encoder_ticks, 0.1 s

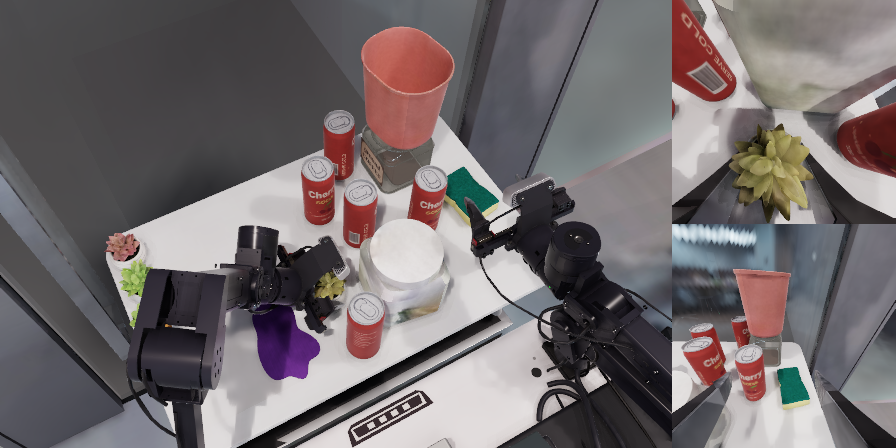R joints 7 2 0 -3 10 -2, 244 -304 186, 99 -7 -14, -6 -100 6, 87. L joints -34 117 60 -3 33 49, 293 -29 21, -4 -69 -72, -100 5 1, 59. Camera -153 191 1035, 47 -25 -85, -47 -88 0
2131,2074,2048,2018,2163,2025,87,1657,3381,2733,2012,2420,2609,59

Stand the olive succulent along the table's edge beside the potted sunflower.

2131,2074,2048,2018,2163,2025,87,1653,3332,2712,2016,2405,2564,18
